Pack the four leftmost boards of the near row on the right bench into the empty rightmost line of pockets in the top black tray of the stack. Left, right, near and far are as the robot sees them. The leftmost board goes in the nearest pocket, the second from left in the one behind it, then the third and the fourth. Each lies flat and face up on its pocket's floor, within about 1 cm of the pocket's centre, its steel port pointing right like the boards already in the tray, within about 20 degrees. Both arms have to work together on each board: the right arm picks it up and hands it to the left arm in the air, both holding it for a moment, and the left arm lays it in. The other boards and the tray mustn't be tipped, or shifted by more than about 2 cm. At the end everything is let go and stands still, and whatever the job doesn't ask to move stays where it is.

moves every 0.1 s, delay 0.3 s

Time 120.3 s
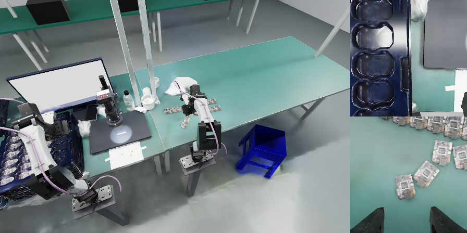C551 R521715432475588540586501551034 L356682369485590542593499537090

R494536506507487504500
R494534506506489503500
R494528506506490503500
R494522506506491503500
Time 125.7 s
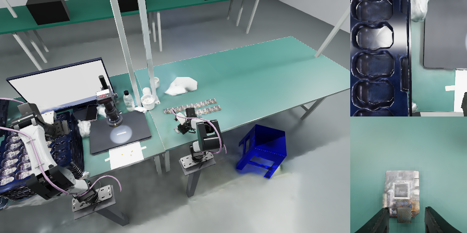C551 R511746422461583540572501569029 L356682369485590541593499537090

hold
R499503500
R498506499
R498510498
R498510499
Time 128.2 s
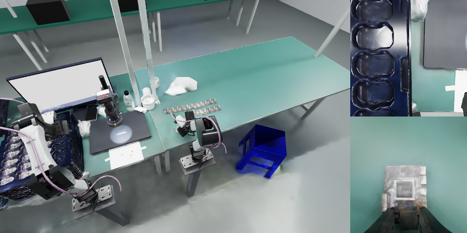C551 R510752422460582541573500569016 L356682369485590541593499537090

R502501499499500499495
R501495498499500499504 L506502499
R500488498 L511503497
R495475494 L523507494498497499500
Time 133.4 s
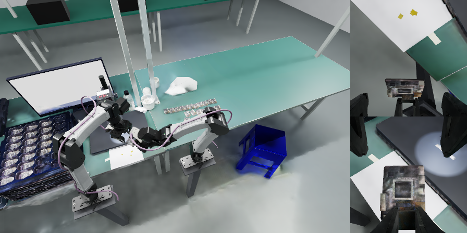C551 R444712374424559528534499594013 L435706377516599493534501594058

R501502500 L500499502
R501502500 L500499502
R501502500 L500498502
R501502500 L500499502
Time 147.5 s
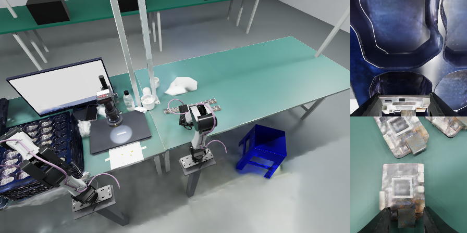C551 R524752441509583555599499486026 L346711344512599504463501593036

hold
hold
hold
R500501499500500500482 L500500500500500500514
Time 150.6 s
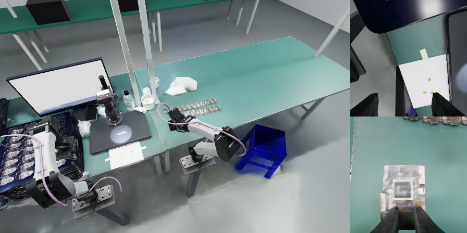C551 R499727418476576560593500537013 L378701350508599509491492599044

R469473475508481505500 L538502518494507495500
R468473475508481506500 L538499520495508496506
R467473475508481507500 L538498521496508496506
R465471475507481508500 L538498521498508497505
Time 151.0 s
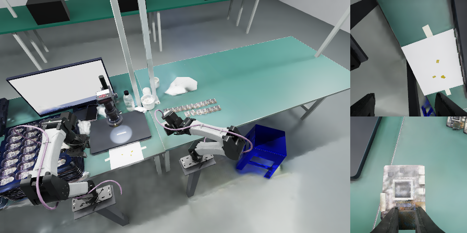C551 R489723408461573556582500558013 L391702353512599503504497600047

R462470476507482510500 L538500521499507497500
R460469475506482511500 L539500523500507497500
R458470474506482512500 L539500524501507497500
R457472473505483511500 L540501525501507497500
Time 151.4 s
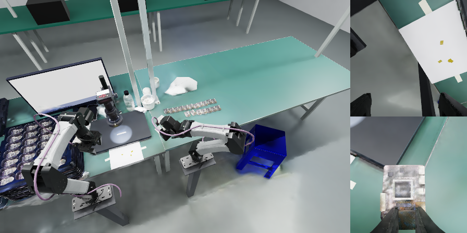C551 R479720398446570547564498576013 L404702358513599495519502598054

R456471473504483512500 L540502525501506496500
R454470473503484513500 L540502525500506496500
R454470472503485514500 L541503526500505497500
R454469472502489513500 L540504525500503497500
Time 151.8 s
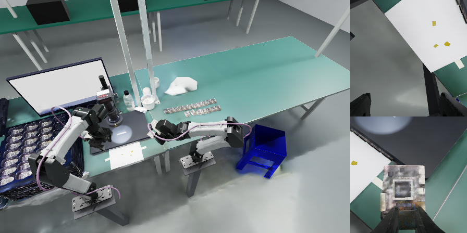C551 R469719389437568537548497587013 L415703364513599494529502596054

R456469475502492513500 L537505523
R462470483501496512500 L529505519500499497500
R468472489501499511500 L525506517500498497500
R472473492500501510500 L522507515500498498500
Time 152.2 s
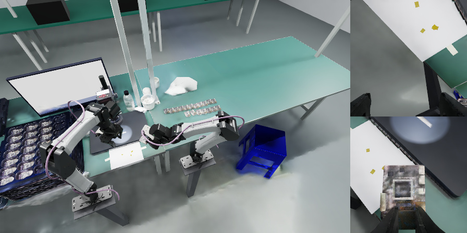C551 R459719381431566529536497593013 L425704369513599493535502594054

R474474492500502510500 L521508514
R478475494499503509500 L518507512
R481476496499503509500 L515507511
R483477497499503509500 L513507509
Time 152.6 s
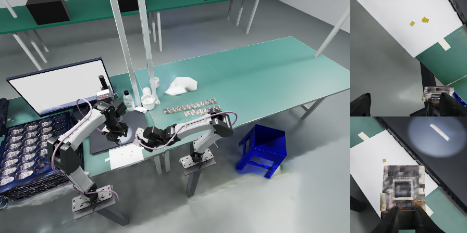C551 R451718376428564527532496595013 L431707373513599493535502594054

R483477496499503509500 L513508509
R484478496499502508500 L512508508
R486477497499502508500 L511511506
R488477499499502508500 L510513505
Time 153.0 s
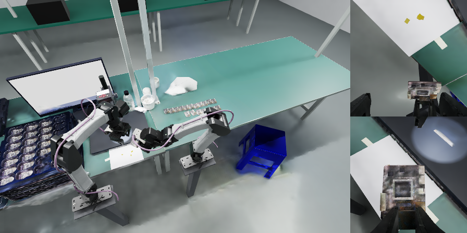C551 R448718375428564527532496595013 L433708375514599494534501594054

R490478499499502508500 L509512503
R490478499499502508500 L507510502
R490478499499502508500 L507508502
R491481499499502507500 L506508502
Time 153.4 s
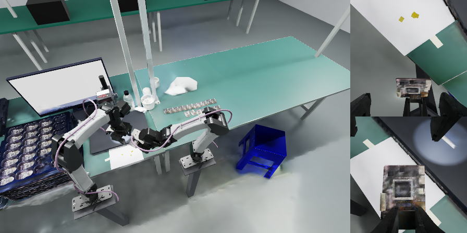C551 R447717375428564527532496595013 L435709376514599495534499594054

R495487499499502505500 L506508501
R499494500499501503500 L506508501
R501498500 L505507501
L504504500
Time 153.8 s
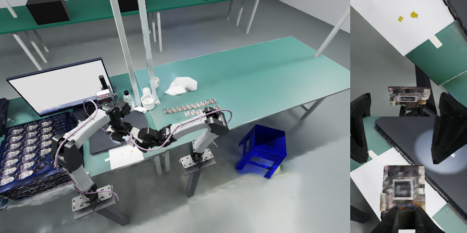C551 R444713374425559528534498594013 L435710376514599495534499594054

L502501500
hold
R501502500
R501503500
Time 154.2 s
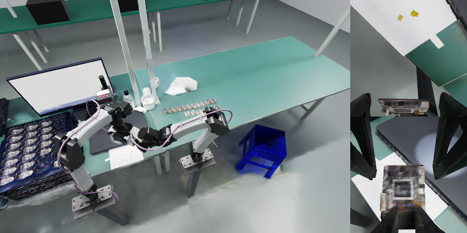C551 R444712374424558528534500594013 L436712376515599494534501594054

R501503500
R501503500
R501503500
R501503500
R501503500
R501503500
R501503499
R501502499
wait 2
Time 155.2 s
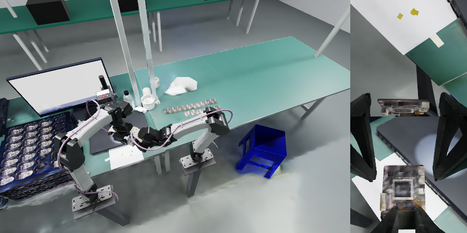C551 R444712374424558528534500594013 L436712376515599493534501594054

hold
L500500500500500500476
L500500500500500500476
L500500500500500500486
L500500500500500500495
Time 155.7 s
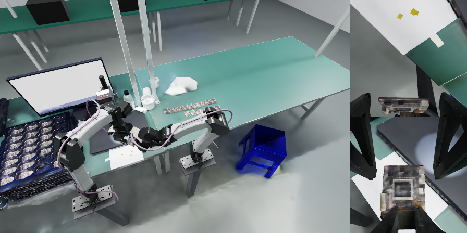C551 R444712374424558528534500594013 L436712376515599493534501594049

L500500500500500500495
L500500500500500500495
L500500500500500500505
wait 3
R500500500500500500514
R500500500500500500513
R500500500500500500509
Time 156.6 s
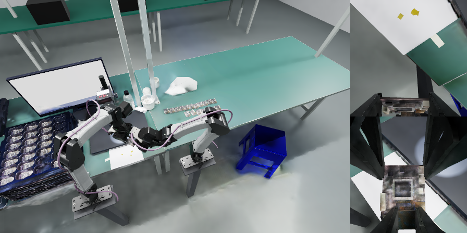C551 R444712374424558528534500594013 L436712376515599493534501594036

hold
hold
hold
R506498500
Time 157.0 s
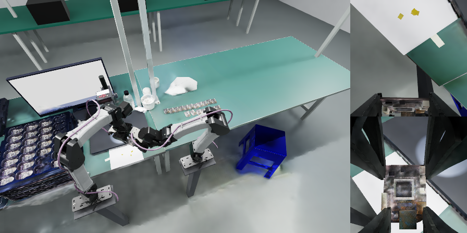C551 R444712374424558528534500594025 L436712376515599493534501594036

R512496500
R524495506500501499500 L496499497
R534498512500502498500 L491498495
R540504519500504495500 L483497489
R541509525500506493500 L476493485501500499500
R538514527500507491500 L469488484503497499500
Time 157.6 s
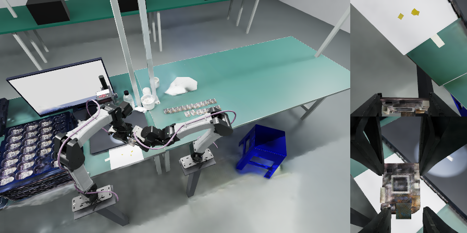C551 R448709374422556528534501594025 L436712376515599493534502594036

R537517527499507491500 L467484484504496498500
R536519528498507490500 L466485483503495499500
R535518528498507491500 L465488482502495500500
R534517527497507491500 L464489482501494500500
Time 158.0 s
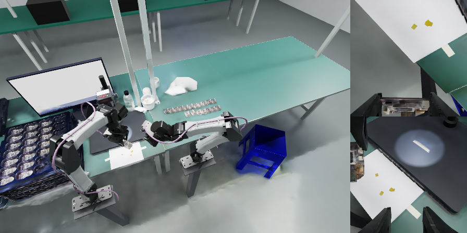C551 R460708383425557534542502591025 L429712372514599492530503595036

R533518526497507491500 L464490482501493501500
R532519525496507491500 L463489483501493501500
R531519525496507491500 L464490482501493501500
R530519525495507491500 L463491483501493501500
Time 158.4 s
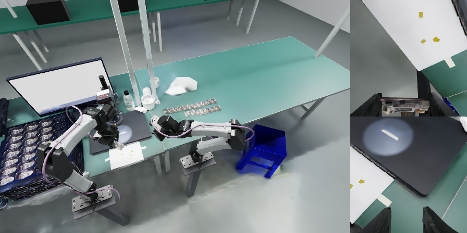C551 R471711394433561542554501584025 L418710368516599495522502598036

R529518525495507492500 L464491482501492501500
R528517525495507493500 L464491483501492501500
R527518525495507493500 L464492483500492502500
R525518525494507494500 L464492484500493502500
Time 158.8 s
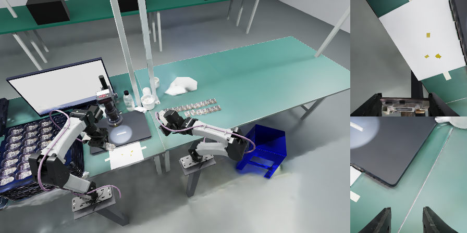C551 R481715405443566549565500576025 L407707365516599497510501599036

R524519525494507494500 L464493484500493502500
R523517526494507495500 L464493484500493502500
R522514528495506496500 L464493484500493503500
R521511531497507497500 L464493484500493503500
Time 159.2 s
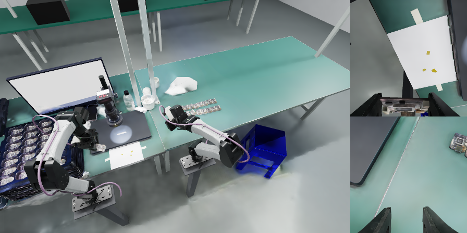C551 R493720417455572553576500565025 L394705362517599499495501600036

R520508533498507498500 L463493486501493503500
R518505535499506499500 L463492487501493503500
R518501538500506500500 L463491489501494504500
R517500540501506500500 L463491491501495504500
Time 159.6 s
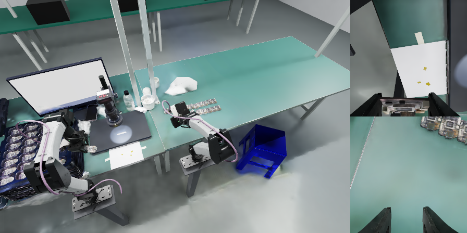C551 R502727424465578552583500556025 L384705359517599500484503599036

R518502540501506500500 L462492493500495504500
R518504540501506500500 L462494493500495503500
R519505541501506500500 L462494494500495503500
R519506541501505500500 L462495494500496503500
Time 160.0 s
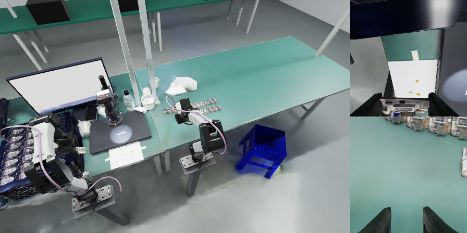C551 R510731434474582551589500546025 L372704357515599503472502596036

R520508540501505500500 L462495495500497504500
R519509537502503501500 L464496496500498504500
R516509533 L468497497500500503500
R512508528503499501500 L472497498500501503500
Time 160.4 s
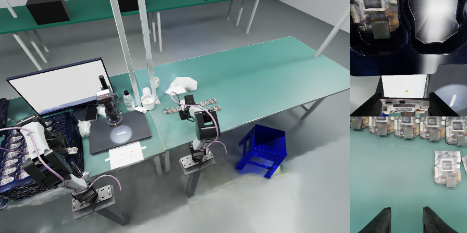C551 R518736444480584551593500537025 L360704356515599504463502593036

R505502521503497501500 L481496498500502503500
R503501518503497501500 L483496499500502504500
R502502516503497501500 L483496499500502504500
R504505516502498501500 L481497499500502504500
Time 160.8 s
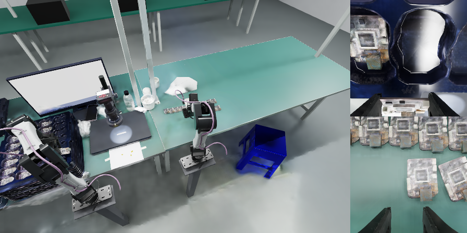C551 R524741451482584551595500533025 L351704355515599504460502592036

R504506514 L482498498500502503500
R503504513 L484497498500502503500
R501503512 L485496499501502504500
R501504510 L485496500500502504500
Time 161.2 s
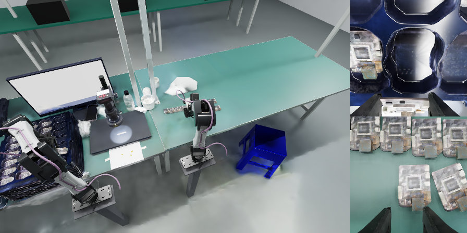C551 R526743454482584552594500533025 L347705356515599504460502592036

R501505509 L485497500500501504500
R501505508 L486497500500501504500
R500504506 L489497499500501504500
R499503505 L491496499500501504500
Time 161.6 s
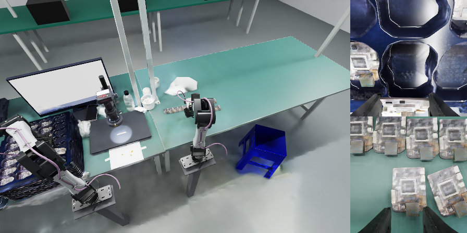C551 R527745456482583552594499534025 L344705356515599504461502592036

R499502504 L492495499501501504500
R499502503 L492496499501501504500
R499502502 L492496499501501504500
R499502502 L493496499500501503500
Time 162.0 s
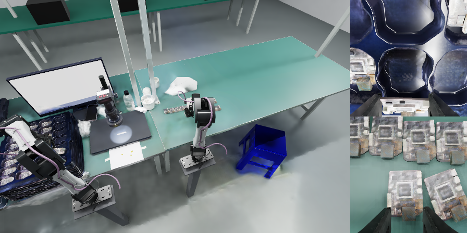C551 R528745457482583553594499534025 L343705356515599504460503592036

R499502503 L496497499
R499500503 L498498499
R499498503
R499498501
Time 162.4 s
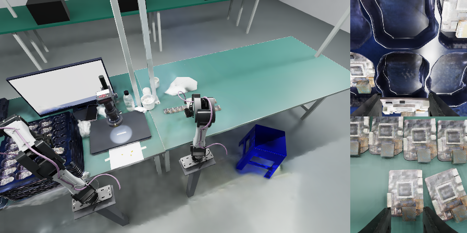C551 R528746457481583553594500534025 L342705356513599504461501592036

hold
hold
hold
R501504499 L501506499
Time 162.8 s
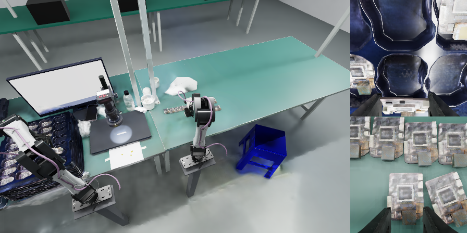C551 R527746458480583553594500535025 L341704356512599504461501592036

R502507499 L501511499
R502507499 L501511499
R502510498 L501513499
R501512496 L501512500
R501513495 L501512500
R501515493 L501511500
R501515493 L500510500
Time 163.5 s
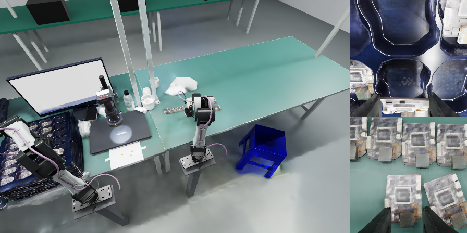C551 R528747459480582554594500535025 L341707356513599503461502592036

R501514493 L501509500
R501513494 L501507500
R501512494 L501504500
R501511494 L501502499
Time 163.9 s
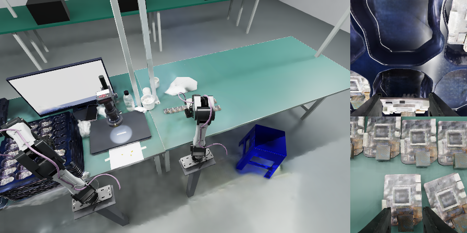C551 R528749458480582554594500535025 L341710356513599503461502592036

R500510493 L502502499
R500509492 L503502499
R500508492 L502500499
R500508492 L501498500
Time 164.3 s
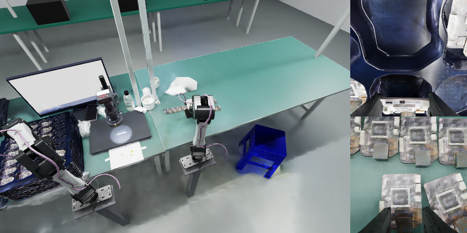C551 R528750459480582554594500535025 L341711356513599503461502592036

R500508492 L501497500
R500507493 L501498500
R500505496
R501502499
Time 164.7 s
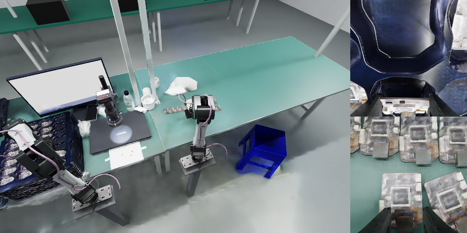C551 R528751458480582554594500535025 L341712356513599503461502592036

hold
hold
R501500500500499500483 L501500500500500500514
R501500500500499500483 L501500500500500500505
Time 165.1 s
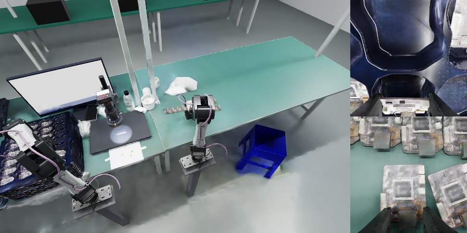C551 R528752457480583553594500535025 L341711355512599504461501592036

R501500499499499500490
R501501499499500499495 L500500500500500500495
R500501499499500499495
R501501499499500499495
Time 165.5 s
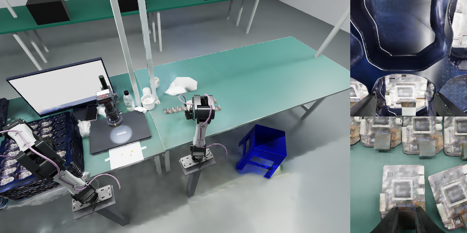C551 R528752457479582553593501536013 L341712355512599504461501592043

R501501499499500499504
R500494499 L502495498
R499488498 L503491496
R494476492 L511485493
R488463487501499500500 L518479491500501500500
R490465492 L515482493
R484467488503497501500 L517485494500502499500
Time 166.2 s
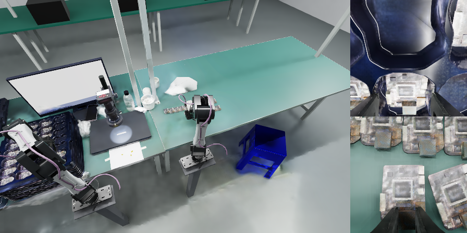C551 R528752456480583551593501536013 L342711355512599504461501592041

R481473481501496502500 L519489497499503498500
R475469475501494502500 L522489499499504498500
R481474479502496502500 L519491499499503498500
R481479476501496503500 L524492498500504498500
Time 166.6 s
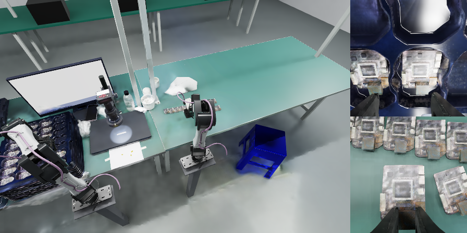C551 R525743453479582553592499539013 L346706353511599505462500593041

R479484472500495503500 L530493499500504498500
R473482467501493504500 L537494500500506499500
R471477467503492504500 L540494501501507499500
R472478468503491504500 L540496502501507498500
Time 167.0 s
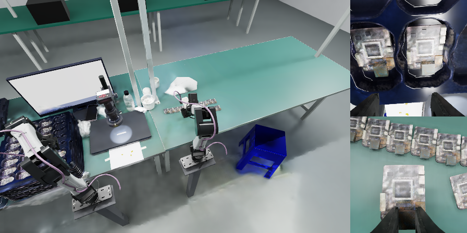C551 R519735448474580554589498545013 L352703353511599505468499595041

R472481467502491504500 L538498503501507498500
R472484466501491504500 L538499504500507497500
R472485464501491505500 L538499505500507497500
R472486465501491505500 L538500505499507496506
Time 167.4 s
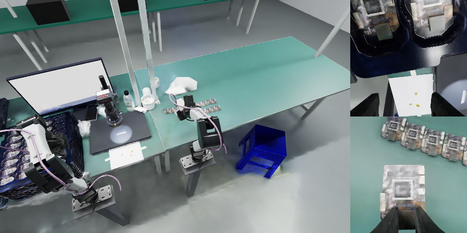C551 R510728438467577554583497555013 L363701354509599506479496598041

R473487466502491505500 L538500505499507496506
R473488466502491505500 L538501505498507496506
R474489467502491505500 L537501505497507496500
R474489468502492505500 L537501506496506496500
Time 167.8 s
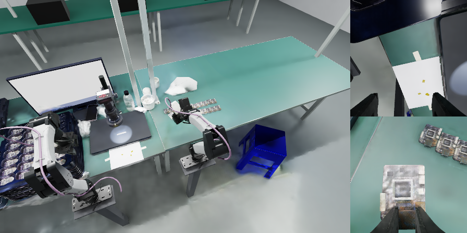C551 R500722428457574551575498566013 L375701356510599506491495600044

R474489468502492505500 L537502506496506496500
R474489469502493505500 L537502507495506496505
R475489470502493505500 L536502509494506496505
R475490471502494506500 L536502511495506496505
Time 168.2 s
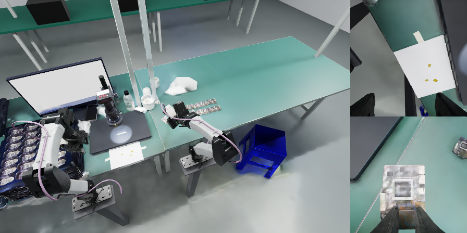C551 R488719416446571545563499578013 L389701358512599503505496600047

R475490471502495506500 L536500513497506497500
R474490472502495507500 L536500513498506497500
R472487474503495508500 L537500515499506497500
R470486477503496509500 L537501517499505497500
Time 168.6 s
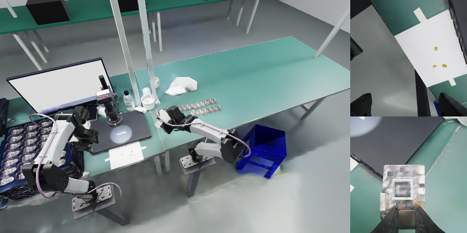C551 R480717405439569539553499585013 L399702360513599498516500599053

R468485477503497509500 L537501518500505497500
R466485477503497510500 L537501519500505497500
R465483477503498510500 L537502519500505498500
R463479479503498512500 L537503520499504498500
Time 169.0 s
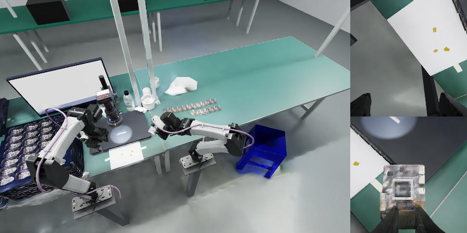C551 R472716394433567532542499591013 L410703362514599495526501597054

R461476479502499513500 L537504520499503498500
R458472481502501514500 L535505520
R459470483501503514500 L533505519
R465470488500504513500 L527504516499498498500
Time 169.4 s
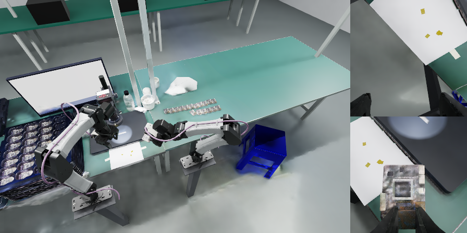C551 R463719384431568526533497594013 L421704367513599494534501594054

R470472492500505513500 L523506515499497498500
R473474494499505512500 L520507514499497498500
R476476494499504511500 L519508513499497498500
R479477496499504510500 L517507511
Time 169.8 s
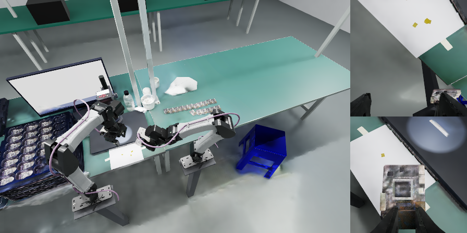C551 R454718377429566525530496595013 L429705371514599494536501593054

R481476497499504510500 L514507509
R482477497499504510500 L512507508
R482478497499503509500 L512509507
R484479497499503509500 L511509506
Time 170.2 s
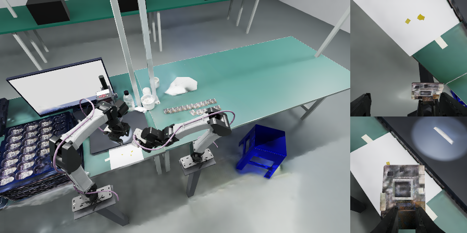C551 R450718375428565526531496595013 L433707374514599494535501594054

R486479499499503509500 L510511505
R489479499499503509500 L509513503
R490479500499502509500 L507513502497500499500
R490479499499502509500 L506512500496500500500
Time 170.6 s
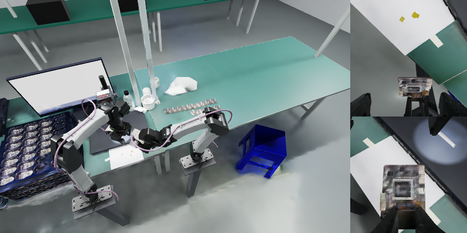C551 R447717374428564527532496595013 L434708375515599496534499594054

R490479499499502509500 L506509500496500500500
R491481499499502508500 L505509500496499500500
R494486500499502506500 L505508500497499500500
R498491501499501503500 L505507500497499499500
